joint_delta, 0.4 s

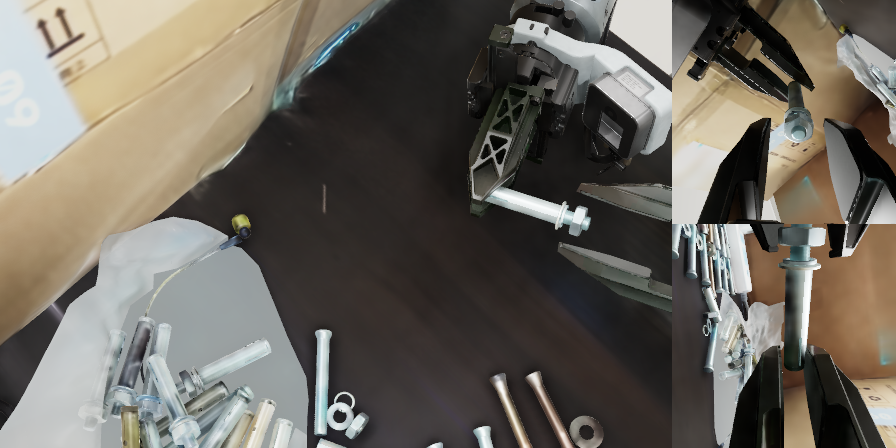R joints 6 -21 0 -13 -64 -25 -7, 272 -132 101, 90 44 -1, 8 -13 99, 10. L joints -37 42 -55 -18 99 -6 -1, 245 -74 110, 42 -90 -15, 64 41 -65, 30. Camera 503 12 562, -29 -35 -89, -77 64 0

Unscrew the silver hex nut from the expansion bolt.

R500500500500500500500490 L493506488497564509505501
